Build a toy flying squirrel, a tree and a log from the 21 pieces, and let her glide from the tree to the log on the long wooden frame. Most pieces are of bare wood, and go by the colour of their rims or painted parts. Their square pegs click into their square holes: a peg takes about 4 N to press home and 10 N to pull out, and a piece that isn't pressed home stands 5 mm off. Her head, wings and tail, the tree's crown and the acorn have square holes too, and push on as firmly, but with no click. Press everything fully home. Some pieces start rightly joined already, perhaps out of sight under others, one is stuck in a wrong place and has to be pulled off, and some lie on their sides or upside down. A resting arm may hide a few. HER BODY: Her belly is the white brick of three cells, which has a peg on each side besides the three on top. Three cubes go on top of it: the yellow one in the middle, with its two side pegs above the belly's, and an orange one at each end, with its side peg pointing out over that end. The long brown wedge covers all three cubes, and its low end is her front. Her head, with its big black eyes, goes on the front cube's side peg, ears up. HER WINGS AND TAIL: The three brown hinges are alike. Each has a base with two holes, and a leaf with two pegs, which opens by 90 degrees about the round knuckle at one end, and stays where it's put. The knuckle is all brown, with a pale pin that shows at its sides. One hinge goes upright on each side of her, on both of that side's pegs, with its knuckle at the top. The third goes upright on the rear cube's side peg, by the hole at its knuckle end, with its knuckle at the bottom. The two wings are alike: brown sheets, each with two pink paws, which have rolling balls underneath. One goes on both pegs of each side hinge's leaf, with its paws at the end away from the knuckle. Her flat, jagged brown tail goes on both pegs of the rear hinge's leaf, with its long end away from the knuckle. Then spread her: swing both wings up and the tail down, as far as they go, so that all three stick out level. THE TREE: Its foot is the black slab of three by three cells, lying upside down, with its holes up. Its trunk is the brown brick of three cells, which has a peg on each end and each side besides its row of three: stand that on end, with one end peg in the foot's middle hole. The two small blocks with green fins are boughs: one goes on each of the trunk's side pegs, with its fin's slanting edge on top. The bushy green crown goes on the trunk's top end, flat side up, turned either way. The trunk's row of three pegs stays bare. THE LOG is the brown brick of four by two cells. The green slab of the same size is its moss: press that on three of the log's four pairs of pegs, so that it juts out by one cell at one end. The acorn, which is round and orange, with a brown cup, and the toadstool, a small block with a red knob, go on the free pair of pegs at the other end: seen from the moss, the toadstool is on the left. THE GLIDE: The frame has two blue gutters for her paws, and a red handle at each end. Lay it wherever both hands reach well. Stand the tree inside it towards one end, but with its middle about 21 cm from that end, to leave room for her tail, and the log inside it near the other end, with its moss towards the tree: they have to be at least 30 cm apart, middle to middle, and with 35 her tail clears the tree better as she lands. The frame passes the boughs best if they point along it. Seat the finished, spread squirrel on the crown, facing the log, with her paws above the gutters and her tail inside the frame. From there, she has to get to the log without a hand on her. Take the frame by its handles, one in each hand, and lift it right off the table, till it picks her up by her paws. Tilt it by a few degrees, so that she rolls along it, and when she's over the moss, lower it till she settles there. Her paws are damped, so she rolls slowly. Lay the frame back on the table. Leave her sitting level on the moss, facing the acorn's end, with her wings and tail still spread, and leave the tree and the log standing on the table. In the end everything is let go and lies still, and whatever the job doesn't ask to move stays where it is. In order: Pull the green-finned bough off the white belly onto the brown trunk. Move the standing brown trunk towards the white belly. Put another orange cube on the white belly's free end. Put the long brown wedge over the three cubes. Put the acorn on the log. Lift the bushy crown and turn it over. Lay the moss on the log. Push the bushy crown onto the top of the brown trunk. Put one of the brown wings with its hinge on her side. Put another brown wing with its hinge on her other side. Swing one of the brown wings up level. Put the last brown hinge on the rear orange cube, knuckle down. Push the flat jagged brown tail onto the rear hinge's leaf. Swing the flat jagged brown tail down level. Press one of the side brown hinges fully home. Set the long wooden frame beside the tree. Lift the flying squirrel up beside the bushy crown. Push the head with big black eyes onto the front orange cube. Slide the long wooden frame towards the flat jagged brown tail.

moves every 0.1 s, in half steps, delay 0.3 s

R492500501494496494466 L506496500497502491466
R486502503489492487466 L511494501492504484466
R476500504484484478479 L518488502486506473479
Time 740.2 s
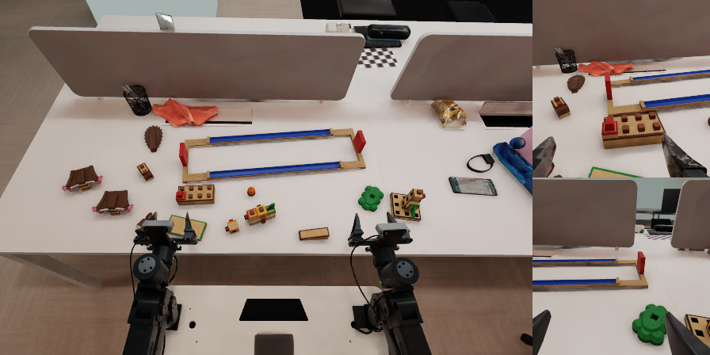C558 R579687336495500600600501505087 L432691336500507600600501500087

R472500505480480473500 L524486502484508465495
R468500507479476469500 L527486504482506460500
R468502507479476469500 L527488504480506460500
R466504505480474471500 L525488504478504461500
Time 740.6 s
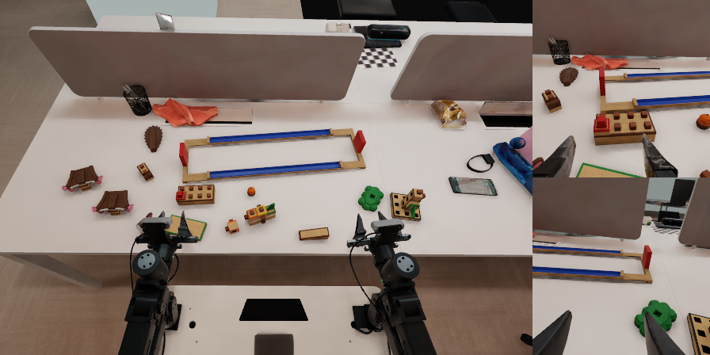C558 R576688337488509599599493512054 L434689336503513599600490498055

R466504505478472474500 L527488505478504461500
R466504505478470474500 L528488507478502459500
R466506505481470475500 L528488507476502462500
R465506508481468477500 L530490507476500462500
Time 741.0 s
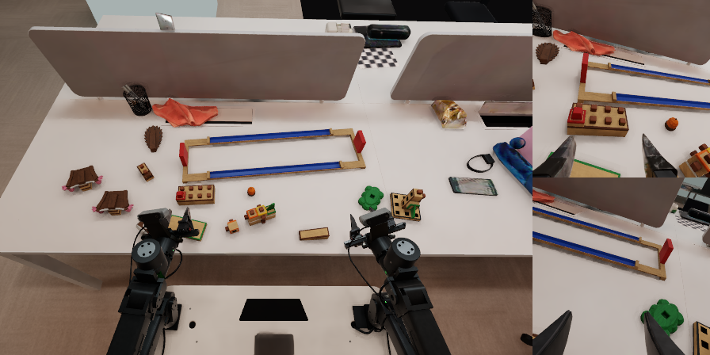C558 R570689338475529592592478532054 L439687337512525596593464498054

R465506508481466477500 L530492507474498462500
R462506507482464479500 L530492509473496463500
R461508505483464481500 L529492511473496465500
R462508507483462482500 L531492510473496465500
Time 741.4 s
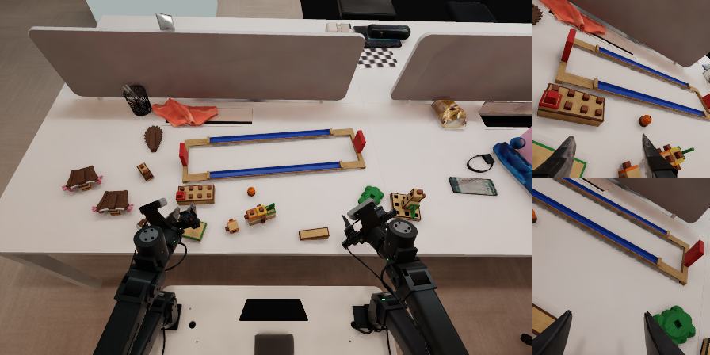C558 R564690340465544583582471550054 L444685339519535592583445504054

R462508507484462484500 L532494508471494465500
R462510507485460488500 L533494510471492465500
R460510505484458491500 L533496510470492468500
R460512507485458493500 L533498510468490469500
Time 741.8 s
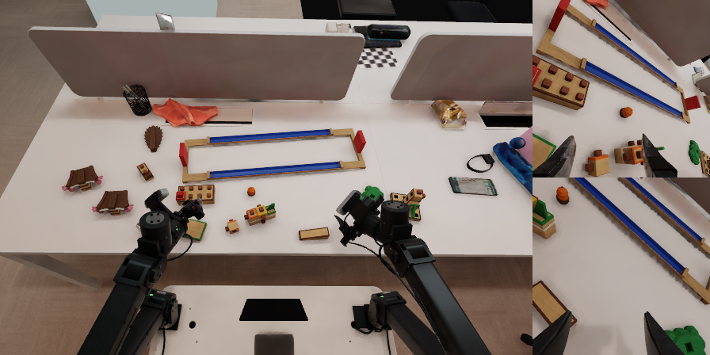C558 R558692342454558567565470570054 L450683341525545585569430517054

R460512507485458494500 L535500509469490471500
R460514505484456497500 L535500509469488471500
R458514506485456501500 L536502511467486471500
R458516506484456503500 L537504510466486474500
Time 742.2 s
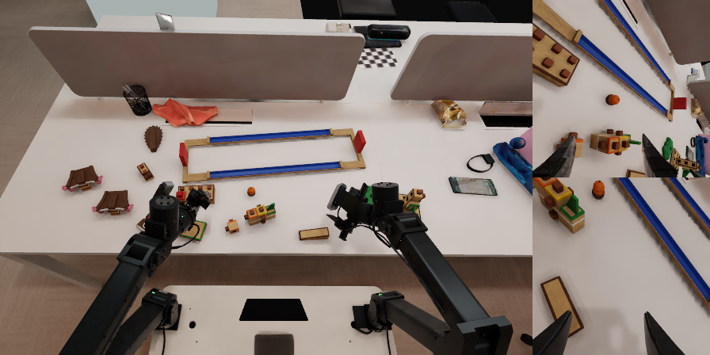C558 R550694345443568545541476588054 L457683344532557576551423537054

R456516507486456507500 L539506508466484476500
R456518507485456512500 L539506508466482476500
R456518507486456513500 L539508508464482476500
R456522507485458518500 L538510506465482478500
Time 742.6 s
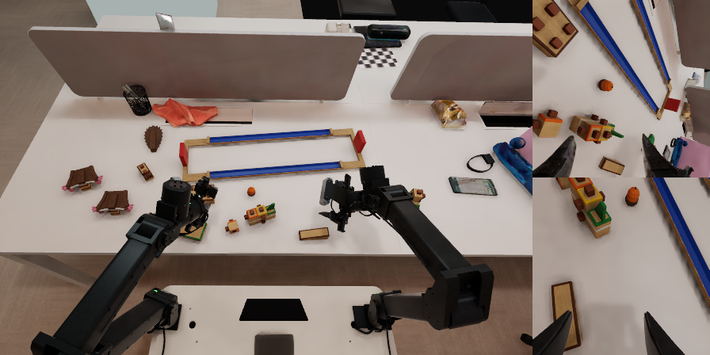C558 R543698349434572522517486598054 L465683346536566566535425556054

R456524507486460522500 L540512505464480481500
R456528509485462524500 L542512505464480483500
R455530509486464528500 L541514503463478483500
R455536509486466532500 L540518501463478483500
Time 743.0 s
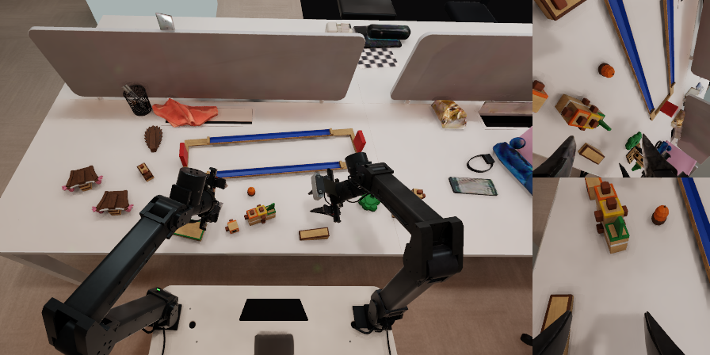C558 R535704353425566498493495600054 L472685349539574555518436575054

R455540511485470537500 L540520501463476485500
R452542508487478536500 L540520499464476489500
R450542502488484534500 L537518498467478490500
R458526502492488526500 L526514495475482494500
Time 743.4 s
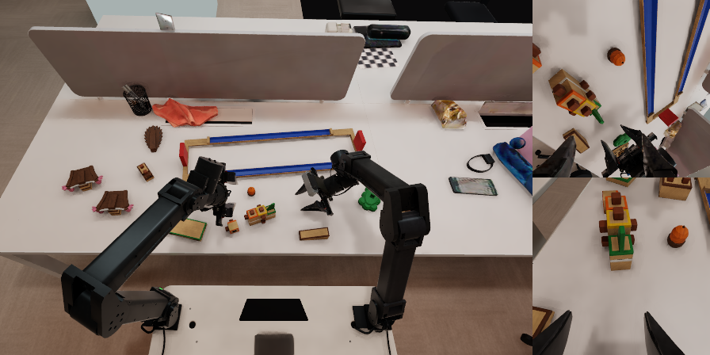C558 R527714358418552476472500596054 L481688351540581543501453588054

R464512493493494517500 L530518494473480495500
R464506487495498510500 L536522494468478494500
R473500490496500508500 L542528492465474495500
R487496494495502504500 L543530490463472496500
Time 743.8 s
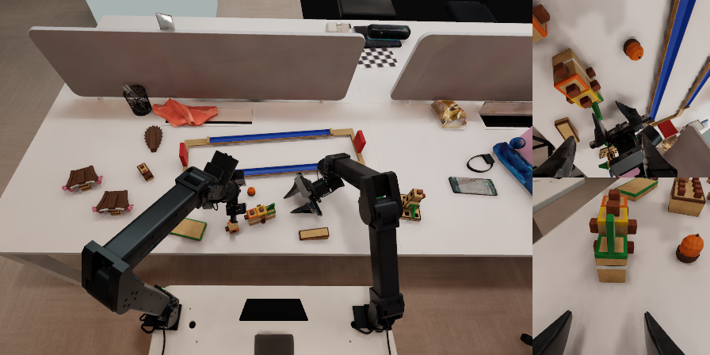C558 R520722359414539468465499594054 L487691351539585534490467594054

R497492497495502504500 L537532490468476498500
R499490496495502504500 L528532490475480500500
R499488496495500504500 L521526493481484500500
R499488496495500504500 L518520492485488501500
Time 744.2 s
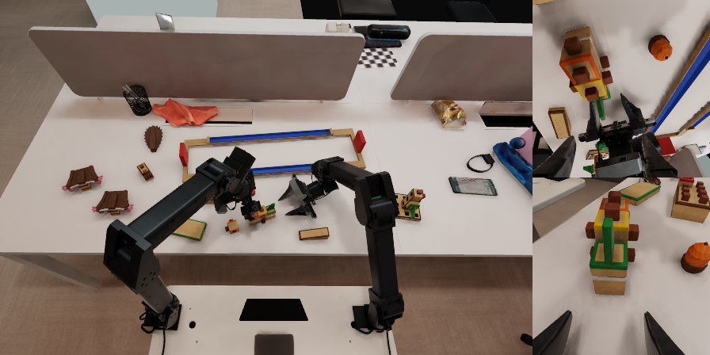C558 R516724358413537467464498593054 L496697351537590521473489596054

R499492496 L510510492489492499500
R499498498 L506510494492496501500
L504512494494498502500
L504514494
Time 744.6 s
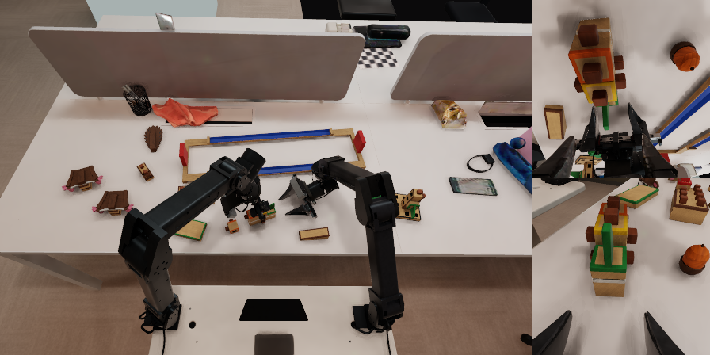C558 R516722358413535467464499593054 L499701351536592517466496594054

L505514496496498501500
L505514496
L504514494
L501508496
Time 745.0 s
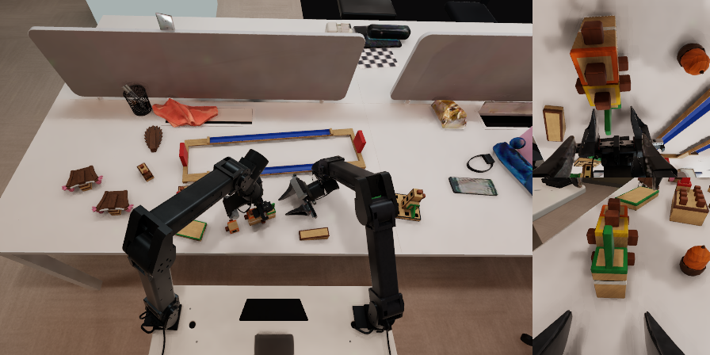C558 R516722357412535466464500593054 L501703351535592515465498594054

L498504494
L496504495
L496502495
L496502495
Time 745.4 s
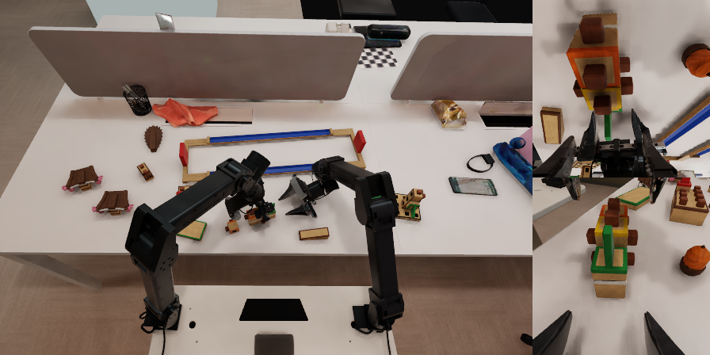C558 R516722357412535466464500593054 L502705351535592515465498594054

L496502495
L496502495
L496502495
L499500496
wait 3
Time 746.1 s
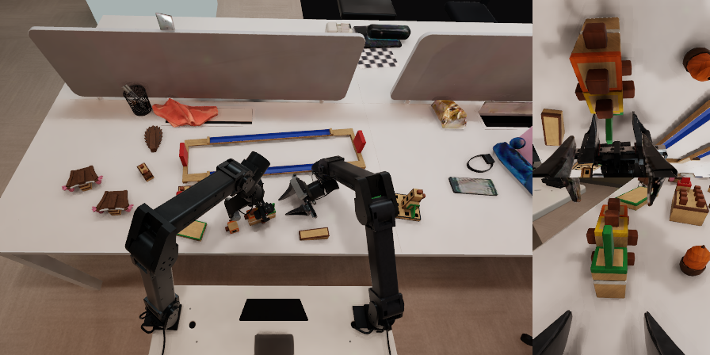C558 R516722357412535466464500593054 L501705351534593514464499593054

hold
R489500493 L512520504
R479502488500502500500 L522536507499500498500
R475500488 L522542509
R472498493 L518536509
R473502496 L515528507
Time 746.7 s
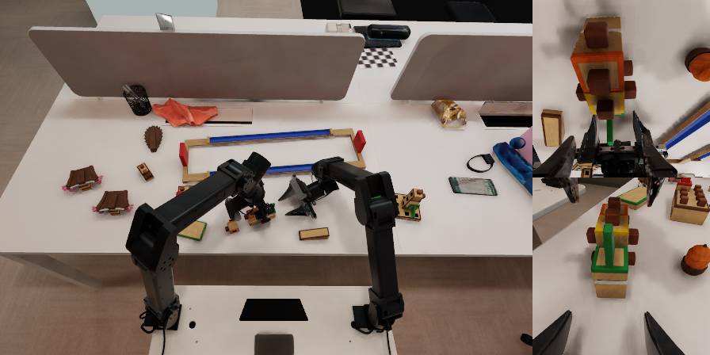C558 R515723356413535466464501593054 L503708351534593514465499594054

R475504496 L512526504
R480500496 L510522503
R482498498 L510520503
R482498498 L508518504
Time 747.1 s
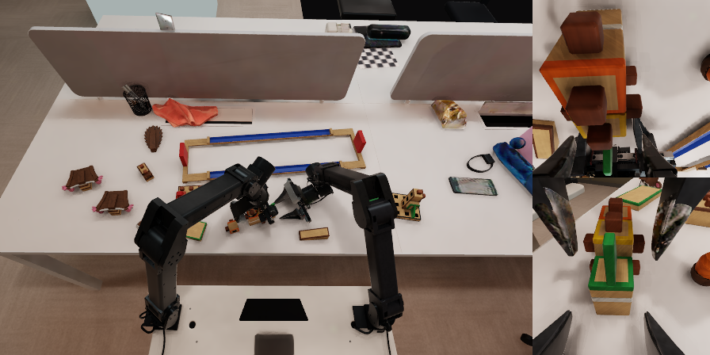C558 R510725354412535466464501593054 L505714352535593514464499593054

R482498498 L508518504
R484498497 L508516504
R489498498 L505516502
R491496499 L503514503
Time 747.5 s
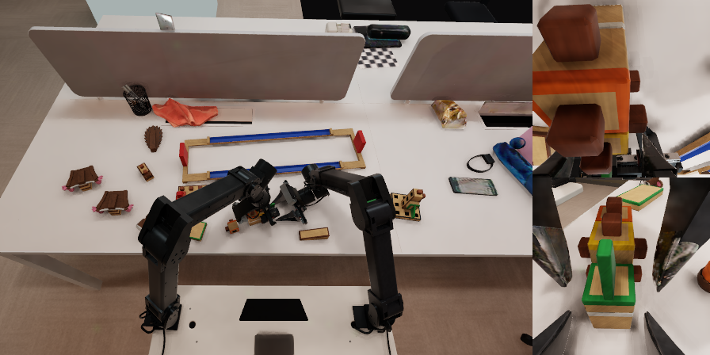C558 R507726353412535466465501594054 L507716352535593514464500593054

R494494502 L503510501
R494494502 L503506501
R496494501 L502504499
R496494501 L500504500
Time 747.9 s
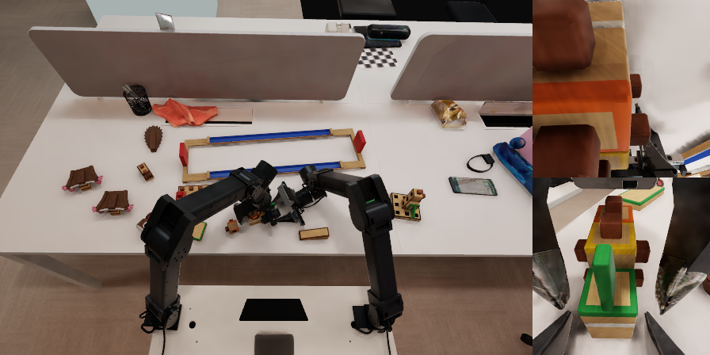C558 R506726353412535467465501594054 L507718353535593514464500593054

R496494501 L500504500
R498494501 L501504502
R498494501
R498496501
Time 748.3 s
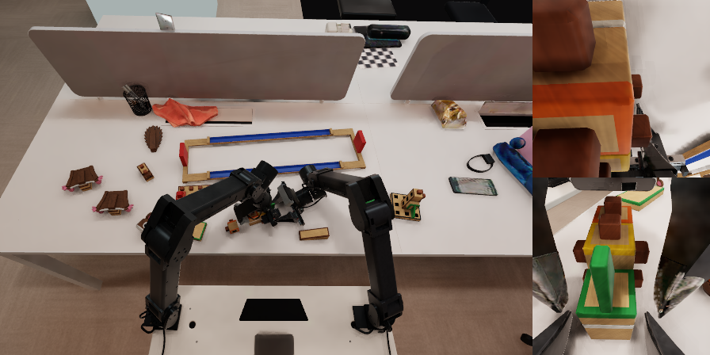C558 R506726353412535467465501594054 L508718353535593514464500593054

hold
hold
R500500500498500501460 L500500500502502499460
R500500500498500501460 L500500500502502499460
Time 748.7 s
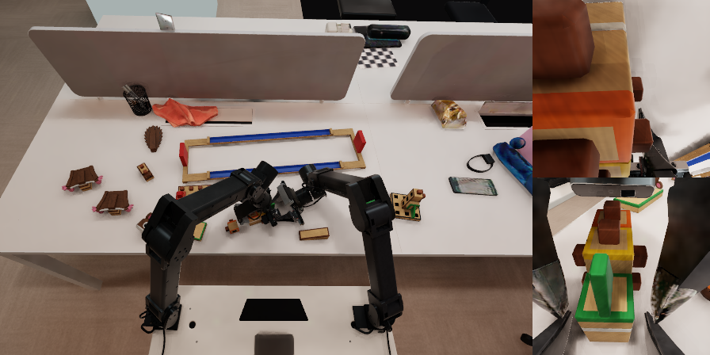C558 R505726353412535467465500594054 L508719353535593514464500593054

R500500500500500500460 L500500500500500500460
R502500499500500500470 L500498500500500500470
R500500500500500500470 L500498500500500500470
R500500500500500500470 L498498501500500500470
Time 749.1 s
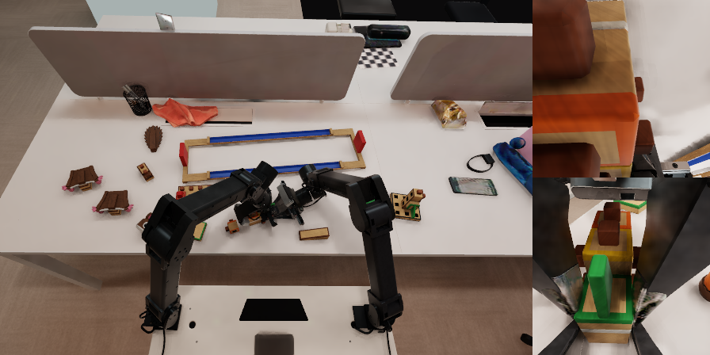C558 R505725353412534467465500594031 L508719353535593513465500594031

R505516496499500498490 L502484506503500497490
R511532494500500494490 L504470511506498492490
R513542494499500492490 L506462513509500490490
R517554494501500489490 L508454518513500487490
R518556496503500484490 L509458520513500487490
R522564497506500479490 L512452523514500485490
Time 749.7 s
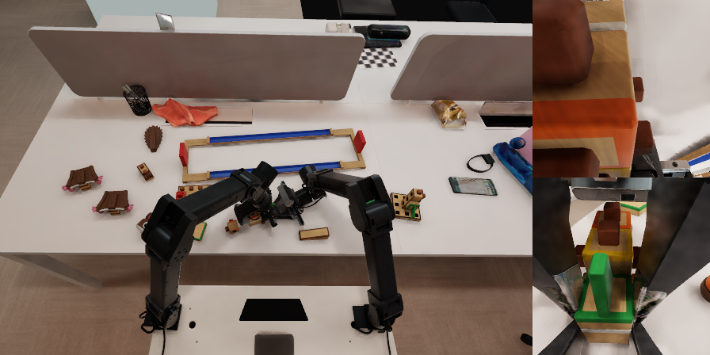C558 R505725352411531466465500593031 L508718352536593513465500594031

R526572495504502475490 L514446527516500484490
R528576495505502473490 L515446526516500484490
R530584496504502469490 L514444529518500483490
R530590496505502465490 L515440533519500483490
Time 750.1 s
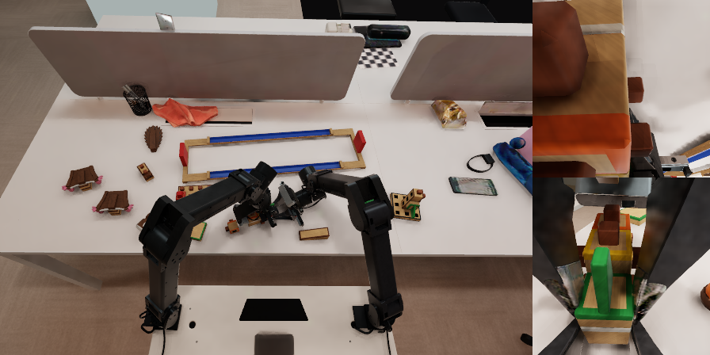C558 R504724352410526466464499593031 L507718352536592513465500594031

R532594495506502462490 L515438533519500483490
R534600495507502459490 L516434535519500483490
R536604494507502458490 L517430537521500480490
R536604494506500456490 L516434535519500481490
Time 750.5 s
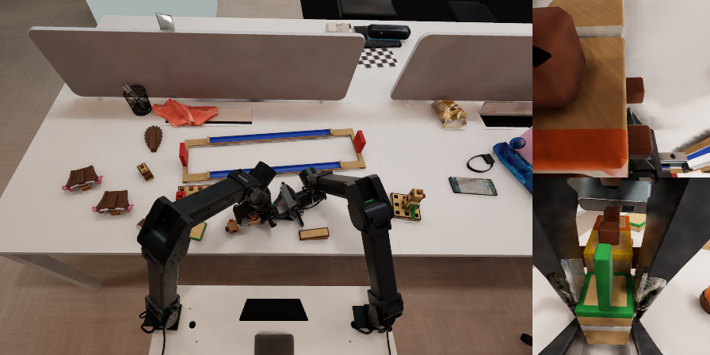C558 R504723351409522465464498593031 L507717351537592514465500594031

R537606496507500453490 L517434537519500483490
R536608494508502451490 L517436537519500483490
R536608494508502451490 L516438535519500483490
R537608496508502451490 L517438537519500483490
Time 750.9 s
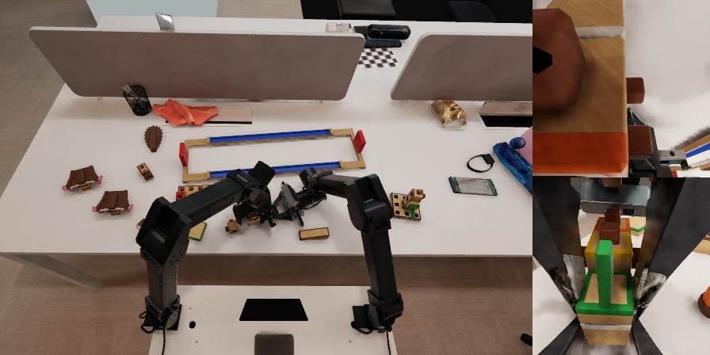C558 R504723352408519465464497593031 L507716351538591514465500594031

R537608496508502451490 L517436537520498485490
R536612494508502449490 L515444533518500485490
R537620491508500444490 L515456531517498488490
R537626490508500442490 L515466526513498489490
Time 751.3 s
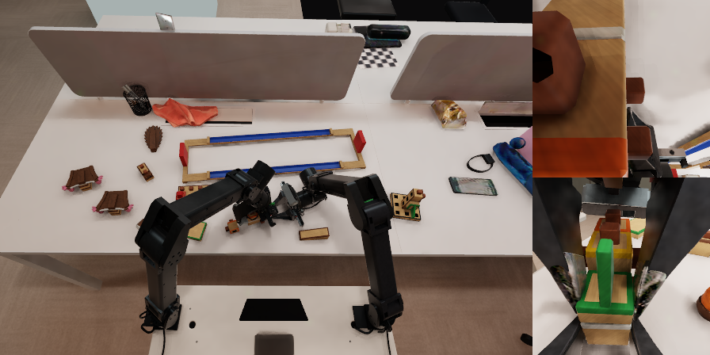C558 R504722352408517465464496593031 L507715352539591514465500594031

R538632487507500440490 L514472523511498490490
R537634485506500439490 L511478520508498493490
R536638481506500437490 L510482516506498494490
R535640479506500437490 L508486512506500494490
